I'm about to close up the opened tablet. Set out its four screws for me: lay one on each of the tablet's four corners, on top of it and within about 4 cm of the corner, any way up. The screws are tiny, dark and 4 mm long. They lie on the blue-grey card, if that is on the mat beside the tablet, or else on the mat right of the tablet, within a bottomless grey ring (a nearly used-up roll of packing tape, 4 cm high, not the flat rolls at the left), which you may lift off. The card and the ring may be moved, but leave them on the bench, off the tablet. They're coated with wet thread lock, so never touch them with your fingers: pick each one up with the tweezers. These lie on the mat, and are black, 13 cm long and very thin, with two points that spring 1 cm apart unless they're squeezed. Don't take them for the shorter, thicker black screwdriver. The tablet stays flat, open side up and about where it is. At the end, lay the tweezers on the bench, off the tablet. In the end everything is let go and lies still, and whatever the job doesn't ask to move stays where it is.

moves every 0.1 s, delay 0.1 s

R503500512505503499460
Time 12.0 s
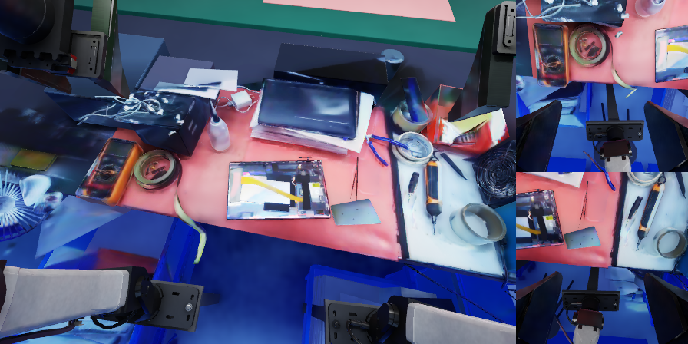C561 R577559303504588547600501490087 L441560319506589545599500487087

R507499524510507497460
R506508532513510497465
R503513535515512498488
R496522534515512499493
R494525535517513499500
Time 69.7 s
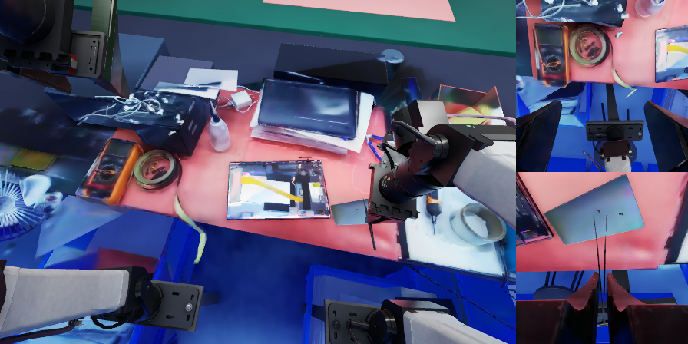C561 R562620287502599512596502471008 L441560319506589545599500487087

R505510489498503500500
R502511488497501500500
R500509485496500500500
R499507482494500500500
R499504483495500500500
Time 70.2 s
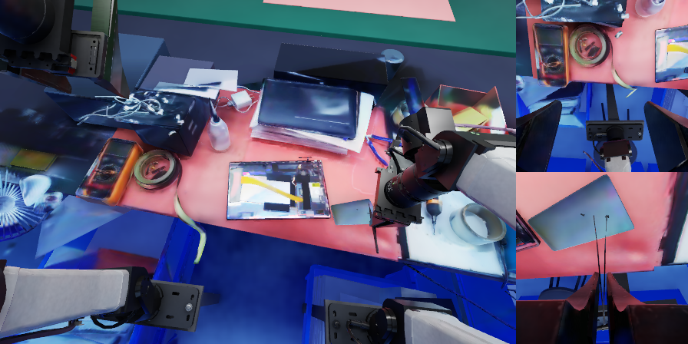C561 R563623285502599511595501469008 L441560319506589545599500487087

R500503486496500500500
R500502487496500500500
R500501487496500500500
R500501487496500500500
R500500488497500500500
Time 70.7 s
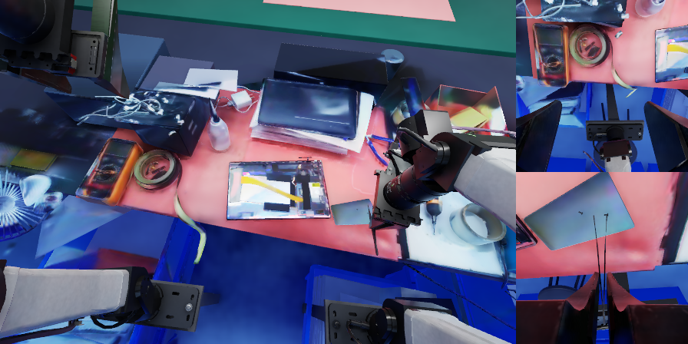C561 R563624285502600509595501469008 L441560319506589545599500487087

R500500489
R500499491
R500497493
R500497495
R500498495
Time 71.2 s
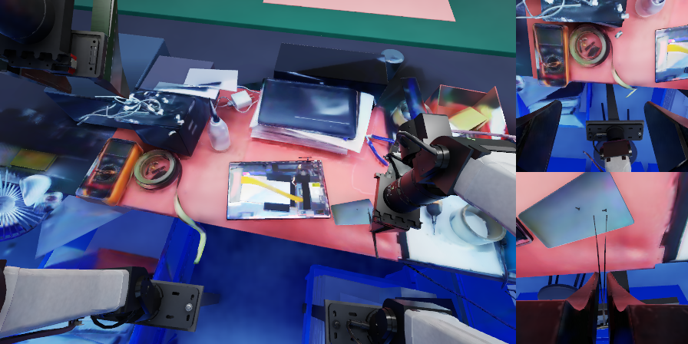C561 R563624283502600509595501469008 L441560319506589545599500487087

R500499496
R500500497
hold
hold
hold
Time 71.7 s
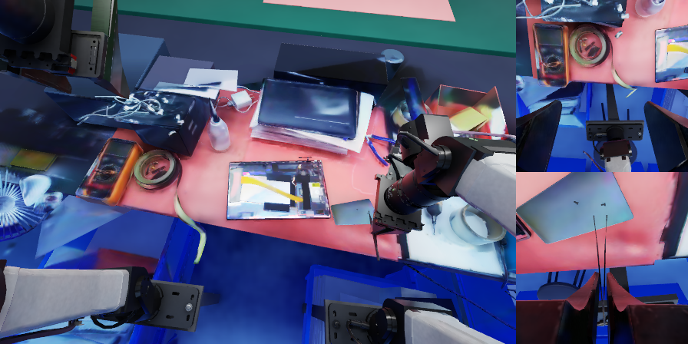C561 R563624282502600507595501469008 L441560319506589545599500487087

hold
R502503503501501500500
R503506506502501499500
R503508507
R502510509
R502511511502501500500
R502512511
R502513508500500500500
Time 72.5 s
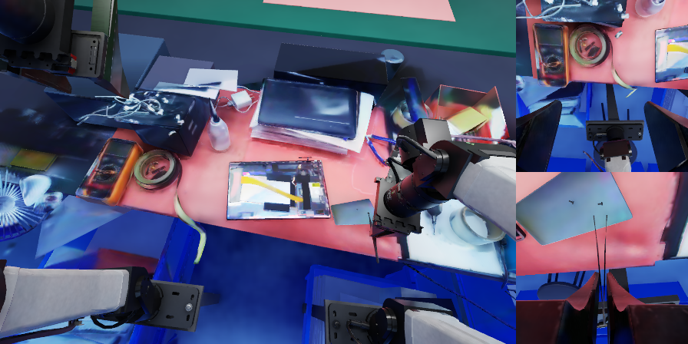C561 R564626281502600506595500468008 L441560319506589545599500487087

R501513505499500500500
R501510506
R501507507
R501505508
R501505508
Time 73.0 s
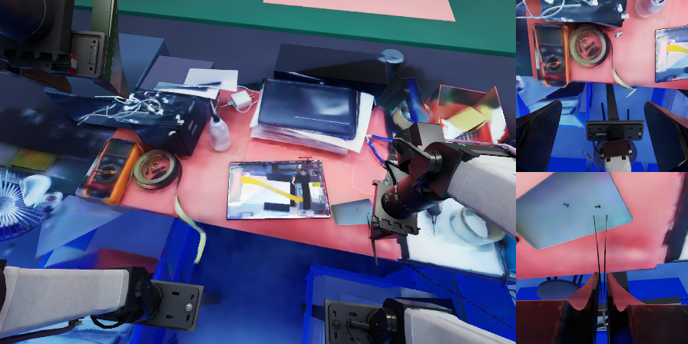C561 R564628280501600503595500468008 L441560319506589545599500487087

R501505508
R501505508
R501504507
R501503505
R500501503
hold
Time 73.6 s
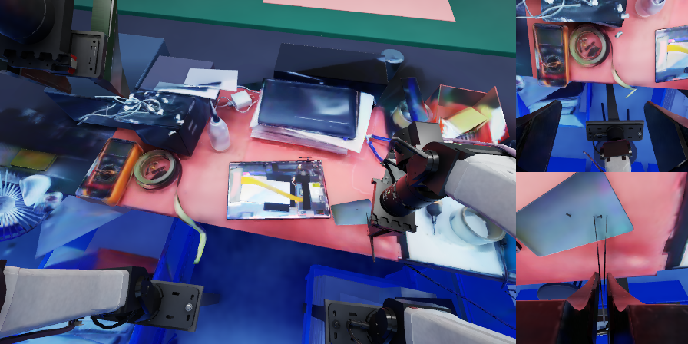C561 R564629283502600505595500468008 L441560319506589545599500487087

hold
hold
hold
R500500499500500500495
R500500499500500500495
hold
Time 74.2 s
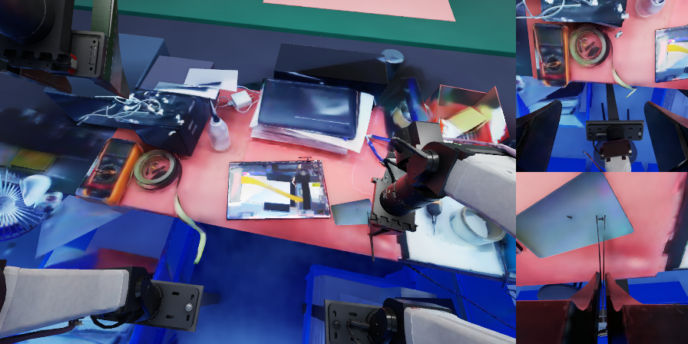C561 R564630283502600505595500468005 L441560319506589545599500487087

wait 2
R500500500500500500508
hold
R499495497499500500500
R499491494498500500500
R497482488496492500500
R495474483495485500500
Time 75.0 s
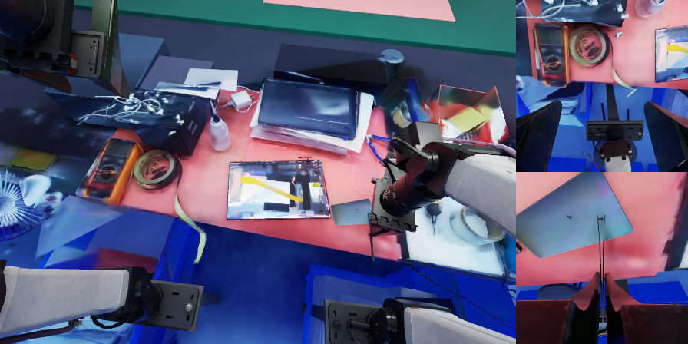C561 R564629282502600504595500469004 L441560319506589545599500487087

R489470495503469499500
R482469511512456499500
R469474528522445500500
R458479539528439503500
R443484541531432508500
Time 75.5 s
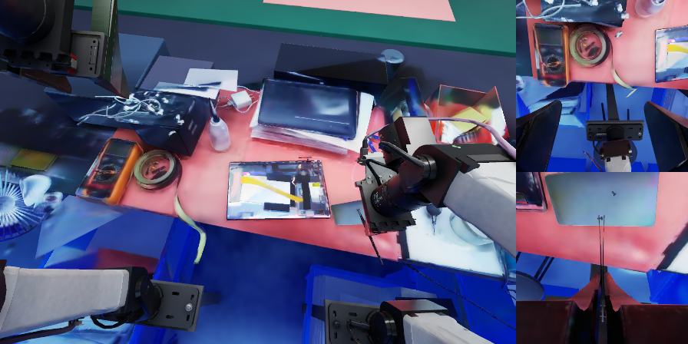C561 R557622283499599514599499513004 L441560319506589545599500487087

R432489539531428511500
R423491530528427513500
R416489527527427516500
R417490522522434518500
R420495516515441517500
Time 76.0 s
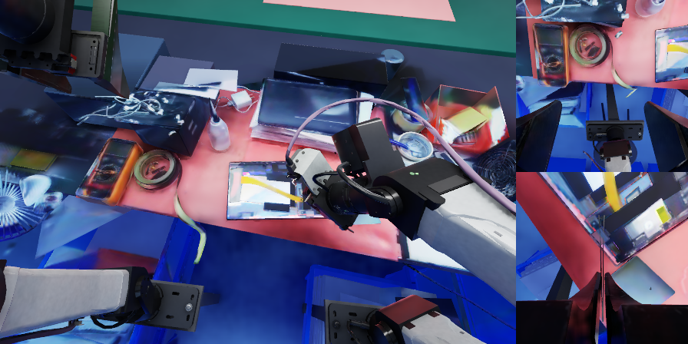C561 R530621292463589525546494589004 L441560319506589545599500487087

R428500511507454514500
R433497513503465512500
R437493522502483509500
R442493527501496506500
R448495524501504504500
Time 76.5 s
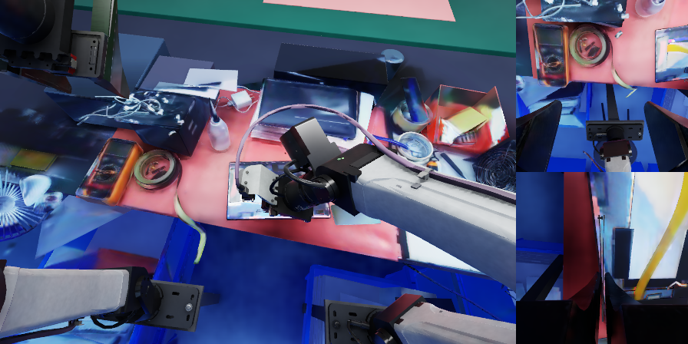C561 R509627294451587504508500600004 L441560319506589545599500487087

R453497520501509503500
R463498514503505503500
R470498510504499503500
R479498510504498504500
R483498511504498504500
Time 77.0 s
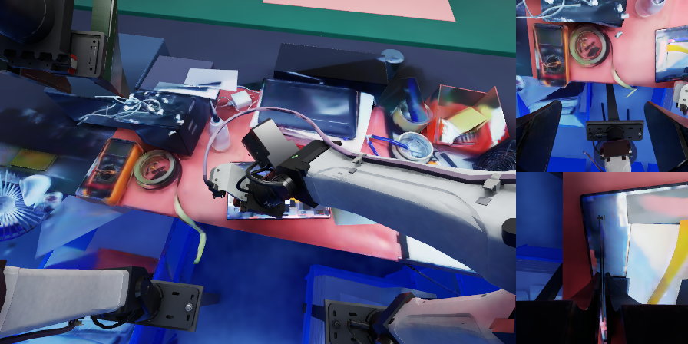C561 R499631295452588503509502600004 L441560319506589545599500487087

R487498510503499503500
R488500508503499503500
R490500505502499502500
R492501503501499501500
R493500503
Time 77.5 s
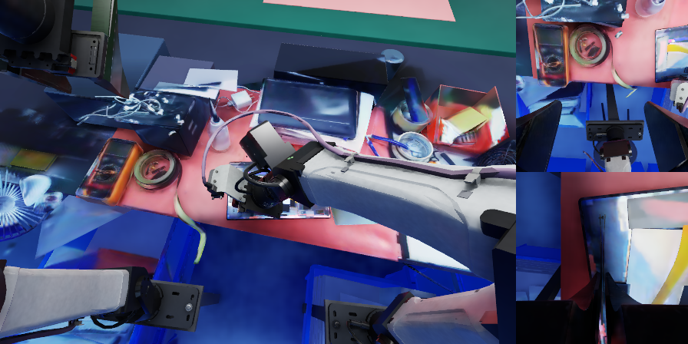C561 R499632295453588503509502600004 L441560319506589545599500487087

R492500503
R492499503
R493499503
R493499503
R492499503
R493499503
R493499503
R493499503
R493499503
R493499503
R493499503
R493499503
R496499502500500501514
R500499500500500500505
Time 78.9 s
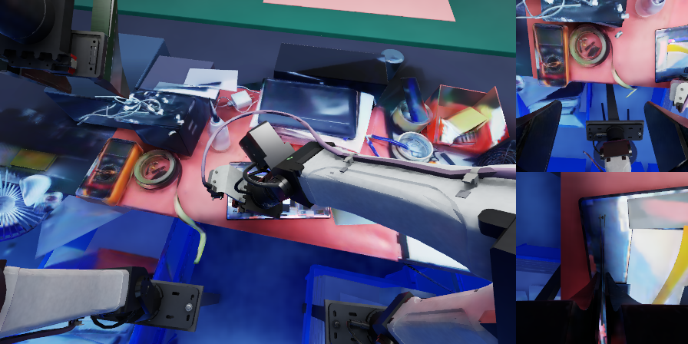C561 R499632295453588502509503600008 L441560319506589545599500487087

hold
R500500504
R500500503
R500500503
R500500503
R500500503
R500500503
R500500502
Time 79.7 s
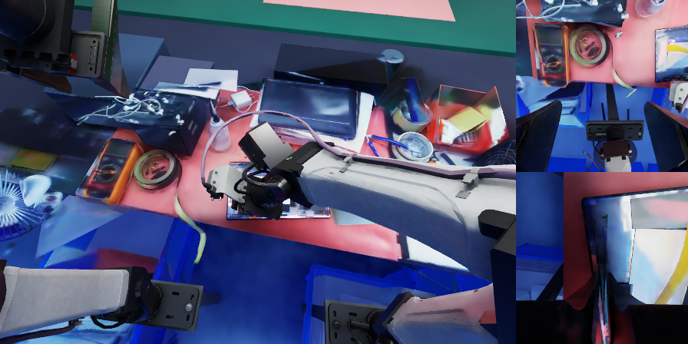C561 R499632295453588502509503600008 L441560319506589545599500487087

hold
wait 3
R501496498
R502492497498500499500
R507486493497498498500
R512479489496497497500
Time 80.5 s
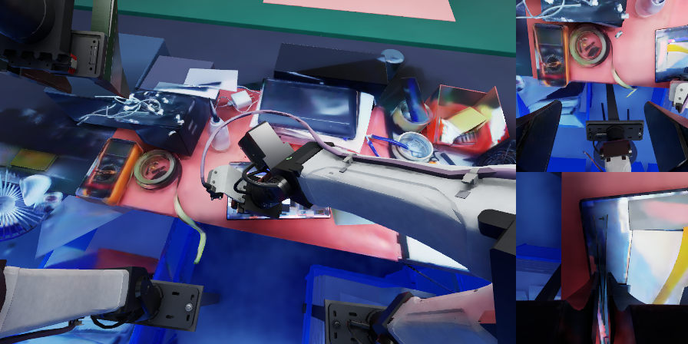C561 R499632295453588502509502600008 L441560319506589545599500487087

R519474494498498498500
R526470500500500500500
R541474501500517497500
R553480496498531493500
R567488480494547488500
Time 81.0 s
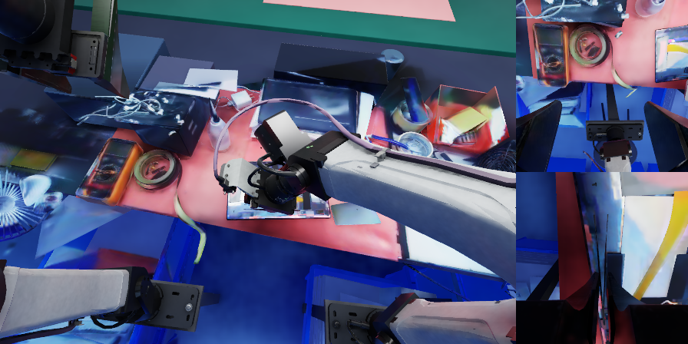C561 R508626296456590506515501599008 L441560319506589545599500487087

R576493468490558484500
R576492461488565483500
R572490459487568483500
R563490461487568486500
R556490462486567488500
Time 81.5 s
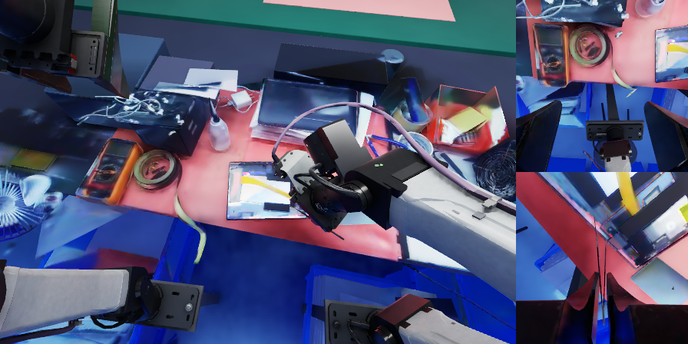C561 R533623288480596521574501567008 L441560319506589545599500487087

R546490470486563492500
R539489476486560495500
R532488488488553498500
R527486500491548500500
R523490510494538501500
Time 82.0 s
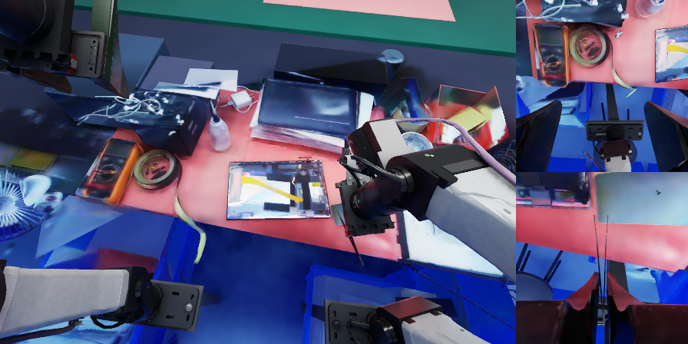C561 R550621282499599513600502493008 L441560319506589545599500487087

R521494512496530501500
R515499510498517500500
R510501510501508500500
R505502508502504500500
R504503505501503500500
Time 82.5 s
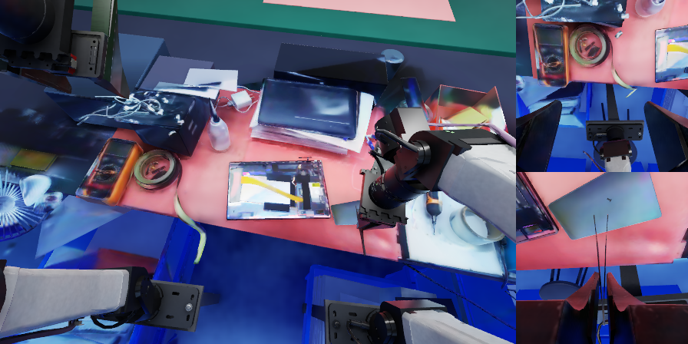C561 R556623285501600509596502471008 L441560319506589545599500487087

R502503498499502500500
R502504492496502500500
R501503490496502499500
R501501491497502499500
R501500493497502500500
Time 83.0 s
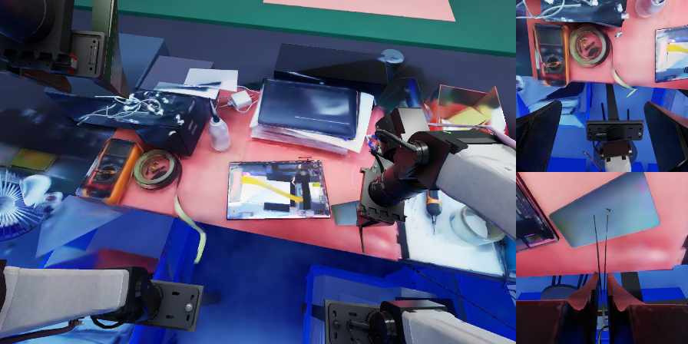C561 R557624286501600509596502470008 L441560319506589545599500487087

R502499494
R501499494
R501499494
R501499494
R501499494
R501499494
R500499494
R500499495
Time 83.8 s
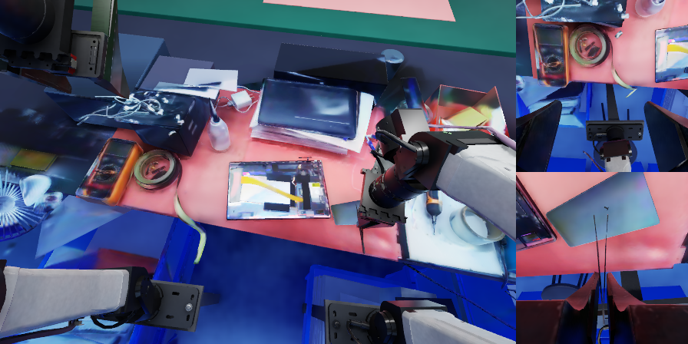C561 R557624285501600508595501470008 L441560319506589545599500487087

R500499497
hold
hold
hold
hold
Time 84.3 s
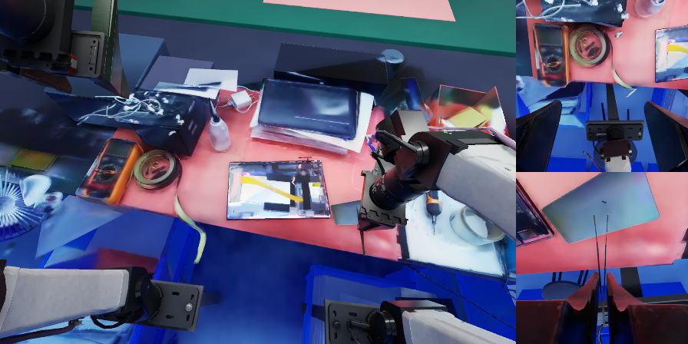C561 R557624284501600506595501469008 L441560319506589545599500487087

hold
R502502504502500500500
R503505508503501499500
R503508508503501500500
R502510509503501499500
R502512510503500499500
R501512511
R501513508501500500500
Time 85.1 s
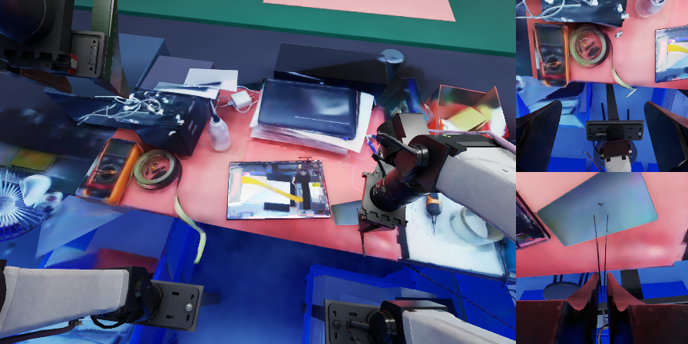C561 R557626284501600506595501468008 L441560319506589545599500487087

R501513505500500500500
R501510505
R501507506
R500505508
R500505508
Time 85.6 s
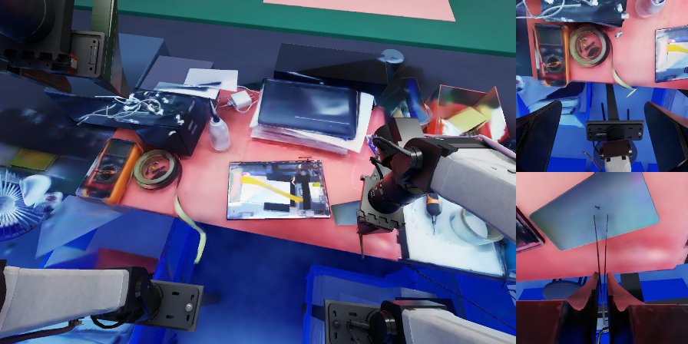C561 R558628283501600504594500467008 L441560319506589545599500487087

R500505508
R500505508
R500504506
R500503504
R500501502
hold
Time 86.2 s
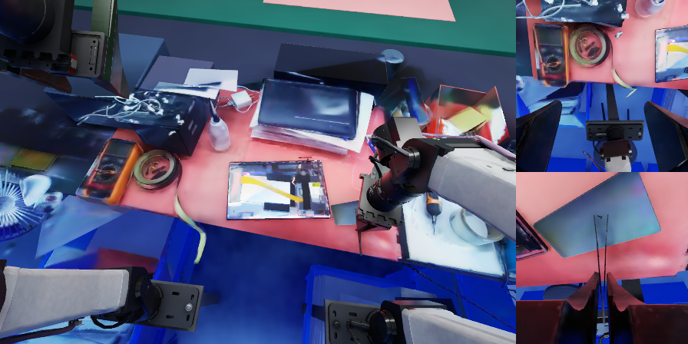C561 R558629285501600506594501467008 L441560319506589545599500487087

hold
hold
hold
R500500499500499499495
R500500500500500500495
hold
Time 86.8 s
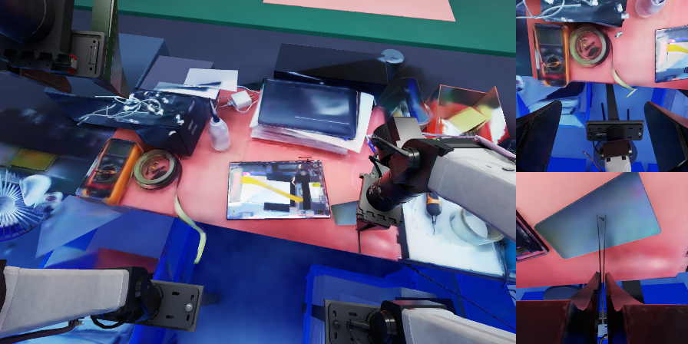C561 R558629285501600506594501467005 L441560319506589545599500487087

hold
hold
R500500500500500500508
hold
R500497497499500500500
R500493495498499500500
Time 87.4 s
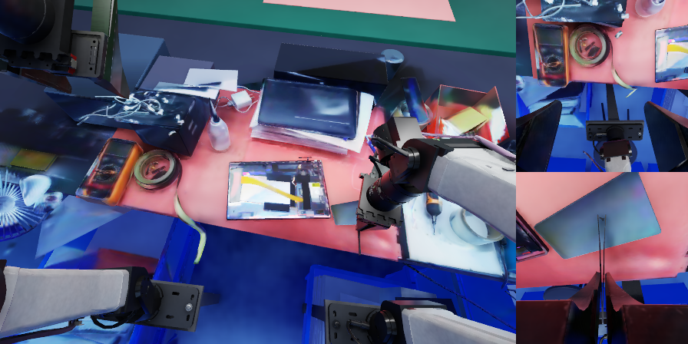C561 R558629285501600506594501467005 L441560319506589545599500487087

R501486490496493499500
R503480486495486498500
R503474492501473498500
R503471503508462498500
R498473518518452499500
R494477530524446500500
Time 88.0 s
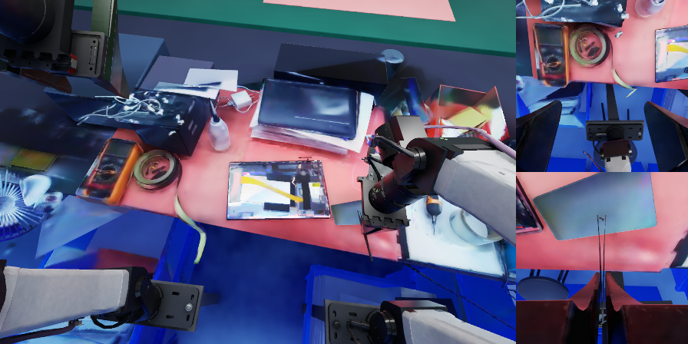C561 R559624284501600509600499496005 L441560319506589545599500487087

R488483529526442503500
R482490525525438506500
R476495517524436509500
R472494515525434511500
R472493514525438513500
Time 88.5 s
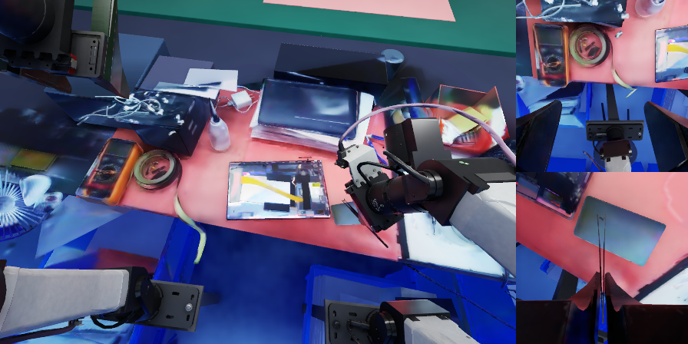C561 R555623288481594527578498562005 L441560319506589545599500487087

R474491514525443514500
R478493513522451514500
R480494511519457514500
R486499512513466512500
R489503511508473510500
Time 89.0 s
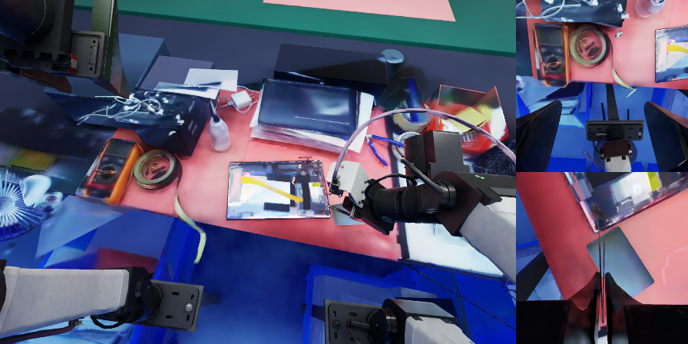C561 R551624291454585525536491593005 L441560319506589545599500487087

R494504513505483508500
R497501517503490506500
R502500520502500504500
R505500522500508502500
R503500519501508502500
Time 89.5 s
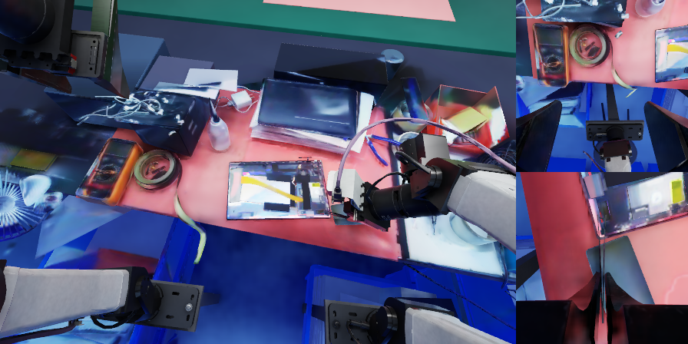C561 R552631292449585516526498596005 L441560319506589545599500487087

R502500516502507502500
R501499512502504502500
R500500509502503502500
R499501504500502502500
R499500500499502502500
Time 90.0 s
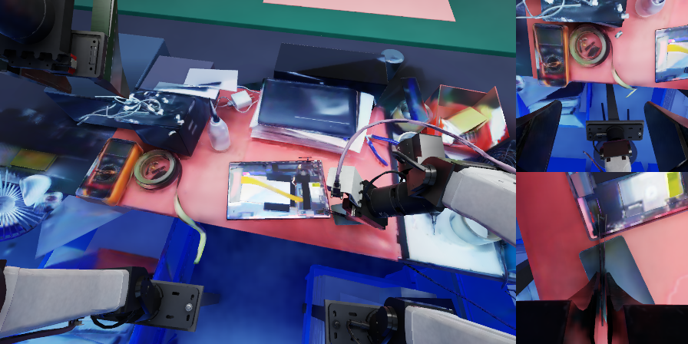C561 R552633293449585516530500595005 L441560319506589545599500487087

hold
hold
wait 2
R498499501
R498499501
R498499501
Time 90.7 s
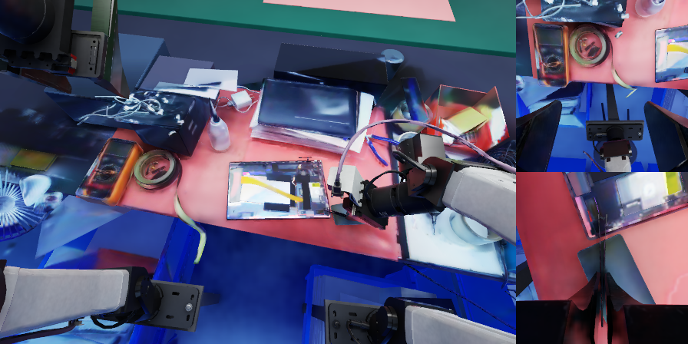C561 R552633293449585517532500595005 L441560319506589545599500487087

R498499500
R498499500
R497499500
R498499500
hold
hold
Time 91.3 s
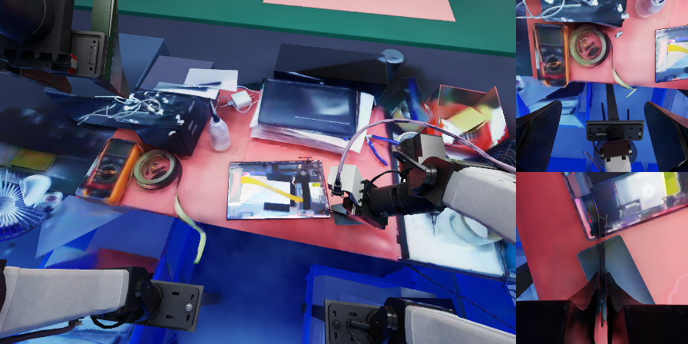C561 R552633293449584517532501595005 L441560319506589545599500487087

hold
R500500500500500500514
R501500500
hold
R501500500500500499491
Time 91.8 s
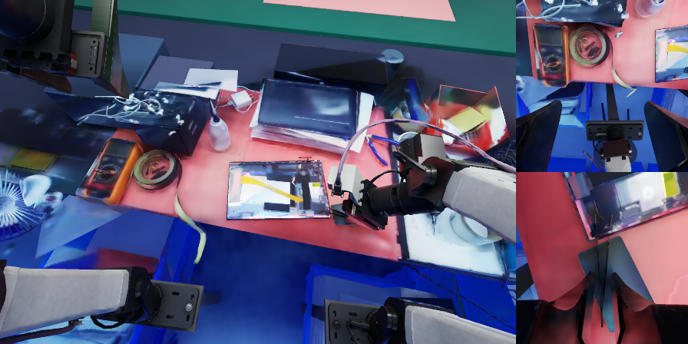C561 R552633293448584517532501595019 L441560319506589545599500487087

R501500500500500499490
R501500500500500499494
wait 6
R501497499499500500500
R500493497
R500488495497500500500
R500483493497500500500
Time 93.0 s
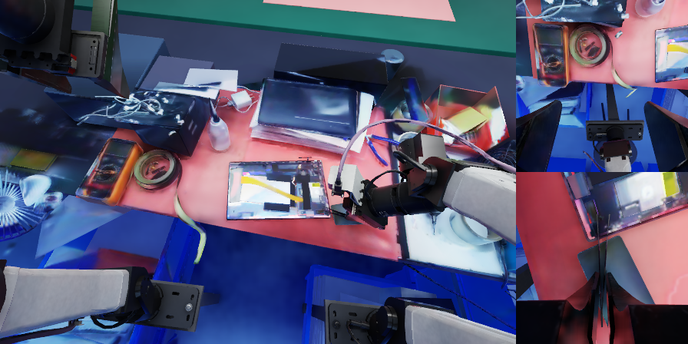C561 R552633292448584516532502595008 L441560319506589545599500487087

R503482501499498499500
R507483510502497497500
R512488518502496497500
R516492520500495496500
R519496523497495496500
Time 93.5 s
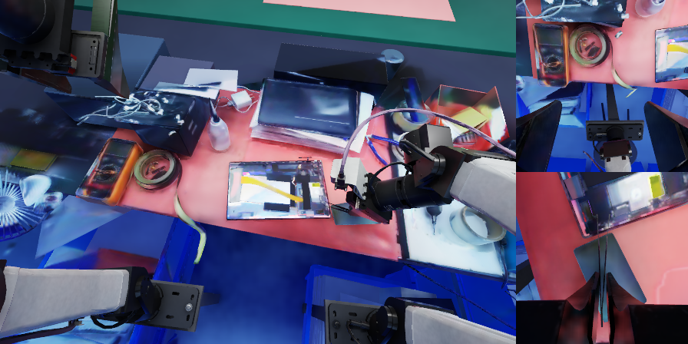C561 R554628297449584517531500595008 L441560319506589545599500487087

R521496525496495496500
R522497530498495496500
R522498532499496497500
R520501530500497497500
R517503528500498497500
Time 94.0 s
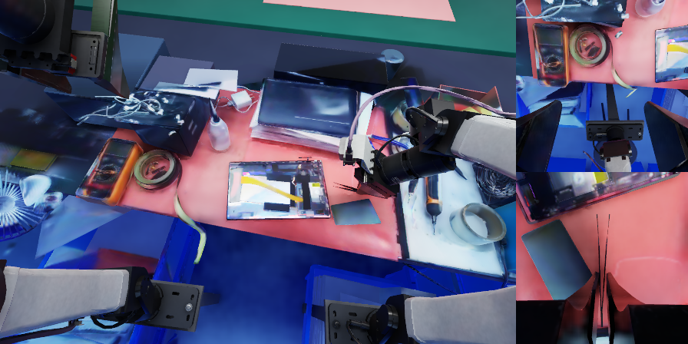C561 R562629310452586515529500596008 L441560319506589545599500487087

R512505520501499498500
R509507516
R507508510
R506508509
R505506506501499499500
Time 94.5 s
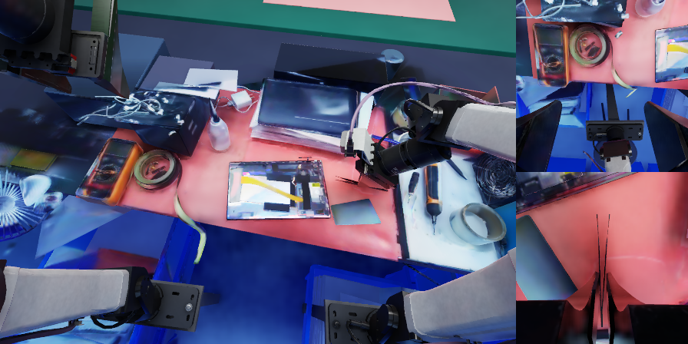C561 R563632314452587514529501596008 L441560319506589545599500487087

R504506501499499499500
R503505500
R504504500
R504503501
R504503501
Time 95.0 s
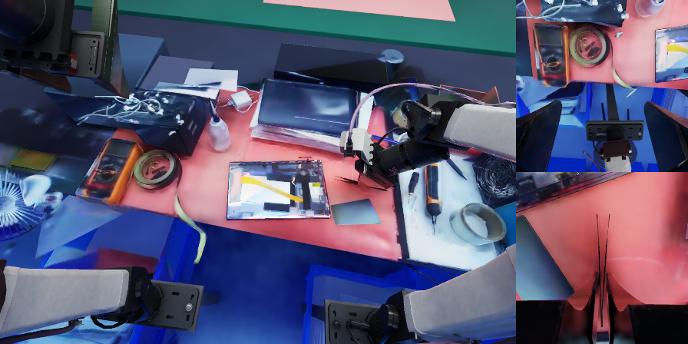C561 R563633314452587513529501596008 L441560319506589545599500487087

R504503501
R504503501
R503501501
R502500502
R502499502
R501499502
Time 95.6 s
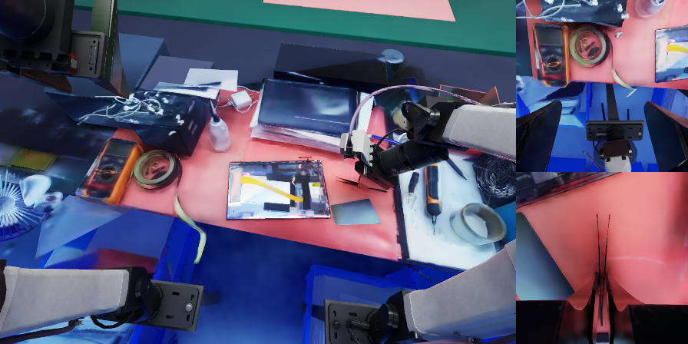C561 R564634314453587512528502596008 L441560319506589545599500487087

R501498501
hold
hold
hold
R499500498
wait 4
R499500499500500501537
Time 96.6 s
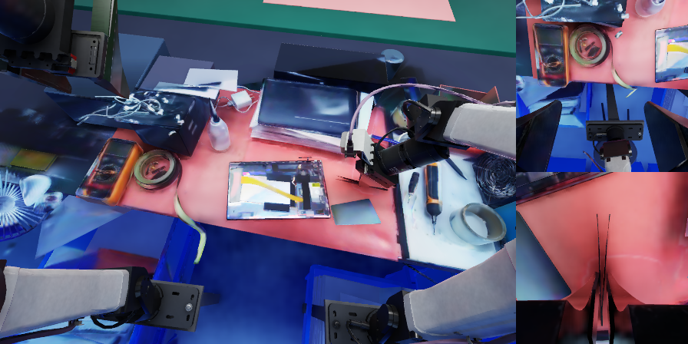C561 R565633315453587513528501596008 L441560319506589545599500487087

R499500499500500501537
R499500499500500501523
hold
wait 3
R495493487494500502500
R492486475489500504500
